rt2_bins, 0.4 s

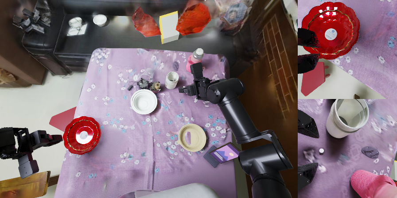R 594 -169 38, 43 16 -89, 35 -94 0, 56. L 223 461 117, 8 -15 -99, -49 85 -17, 12. Camera 208 22 887, 33 3 -94, 9 -100 0

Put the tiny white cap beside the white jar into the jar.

0 132 130 119 129 128 128 177 128 128 128 128 128 128 222
